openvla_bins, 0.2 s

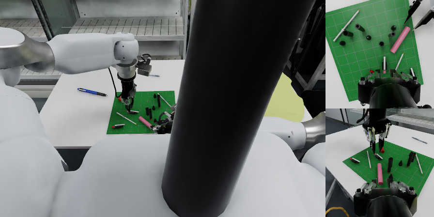R -37 67 854, -54 1 84, 73 -50 47, 27. L -142 0 919, -4 69 72, -23 69 -68, 26. Camera 688, -3 -70 -71

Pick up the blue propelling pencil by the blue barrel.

130 112 108 137 121 145 78 105 108 132 130 130 132 79
